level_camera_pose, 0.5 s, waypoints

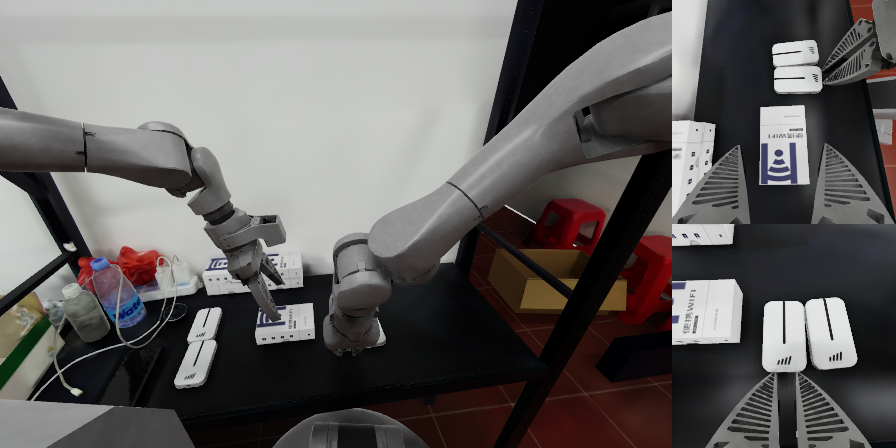R 19 533 410, -3 94 35, 100 0 9, 21. L -145 451 490, 31 95 9, 11 5 -99, 104. Base. Camera 557, 0 46 89, 100 1 0
R505633352497594535600500509021 L464613372531595509511505401104 B500500500

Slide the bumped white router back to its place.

R504625347497594533600500509020 L464613372532594509511505401104
